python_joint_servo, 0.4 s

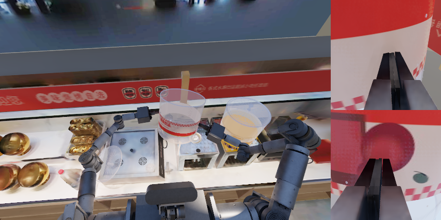R joints 30 58 -66 -115 -72 60 12, 520 -240 575, 56 82 11, -81 51 29, 0. L joints 10 76 -9 -45 10 -52 78, 662 36 575, 13 -99 0, 96 13 -25, 0. Camera -79 12 1380, 69 -2 -73, -6 -100 -3
right.servo_j([0.526, 1.016, -1.157, -2.001, -1.259, 1.046, 0.210])
right.gripper.move(0.000)
left.servo_j([0.183, 1.327, -0.159, -0.787, 0.179, -0.912, 1.369])
left.gripper.move(0.000)

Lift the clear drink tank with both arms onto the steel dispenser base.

right.servo_j([0.555, 0.982, -1.193, -2.008, -1.270, 1.057, 0.142])
left.servo_j([0.205, 1.382, -0.198, -0.790, 0.188, -0.837, 1.447])
